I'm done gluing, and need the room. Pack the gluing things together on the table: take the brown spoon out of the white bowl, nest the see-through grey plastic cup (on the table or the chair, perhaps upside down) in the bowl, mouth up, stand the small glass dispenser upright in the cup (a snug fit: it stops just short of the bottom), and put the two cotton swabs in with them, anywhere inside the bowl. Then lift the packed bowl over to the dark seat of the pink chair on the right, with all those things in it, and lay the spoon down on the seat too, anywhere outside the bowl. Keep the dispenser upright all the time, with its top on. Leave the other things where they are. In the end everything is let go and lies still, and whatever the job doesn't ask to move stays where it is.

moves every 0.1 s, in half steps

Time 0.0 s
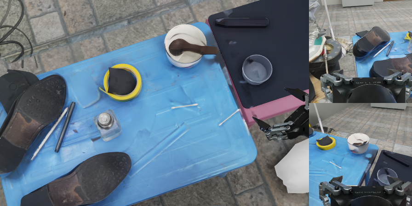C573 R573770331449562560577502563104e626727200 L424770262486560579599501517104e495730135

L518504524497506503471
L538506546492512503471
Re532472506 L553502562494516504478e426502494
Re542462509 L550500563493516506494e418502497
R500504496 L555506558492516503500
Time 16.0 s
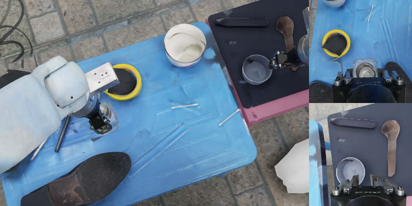C573 R585794362483597516598515511027e645664304 L476774322514599506541500409054e432635261

R503498503
R500498504
R500498504
hold
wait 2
R498516504500500500494
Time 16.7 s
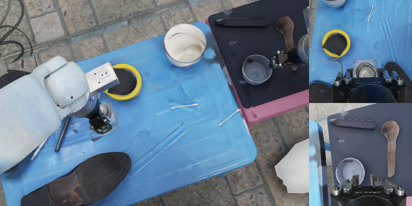C573 R585794363483597516598515511027e645664304 L476774322514599506541500409054e432635261

R495532506500500500494
R496538505498500499495
R497536503
R499522502500500500479
R500508500500500500480
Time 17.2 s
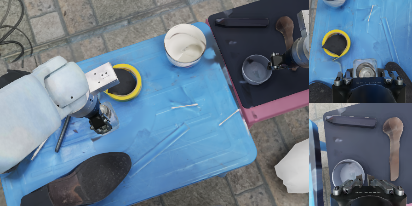C573 R584801364483597516598515511012e638663312 L476774322514599506541500409054e432635261

R498500499500500500489
hold
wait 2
R498470499
R500440500
R489410506501496503498
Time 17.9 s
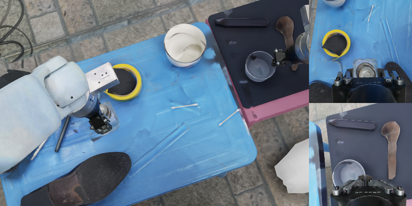C573 R584793364484597516598514511003e642662307 L476774322514599506541500409054e432635261

R480394504502490501498e527470455
R468386512504484500498e499440478
R468388512503480497498
R451406515503474497498
R436422519503468497498e442420526
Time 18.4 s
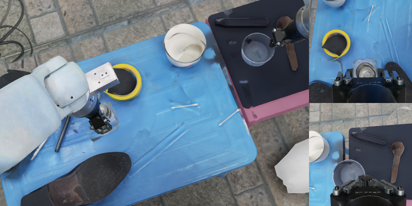C573 R578770367483597515596513525003e643652302 L476774322514599506541500409054e432635261

R429456520503466497498e421424547
R435484525505468494498
R456504515503478495498
R450502517502478496498e427464539
R441502519502472496498e409458544
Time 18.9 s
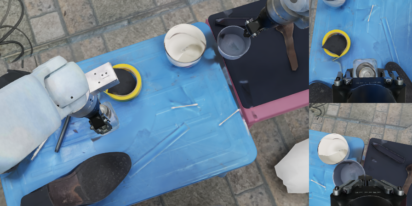C573 R560764373481597513585509552003e623638314 L476774322514599506541500409054e432635261

R454500518503476495498
R454504518502478496498
R442502521504472495498e415478531
R450500519503478497498e409470524
R456502519503476495498
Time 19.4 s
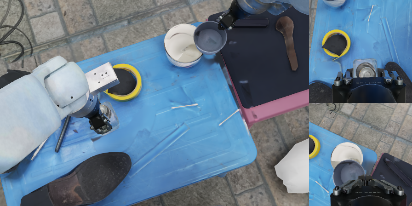C573 R546763378482598511571505570003e603632321 L476774322514599506541500409054e432635261

R458510520503474495498
R454504518503478497498e424490516
R462508515502480496498e420486511
R474512514503482495498
R480514515502484496498
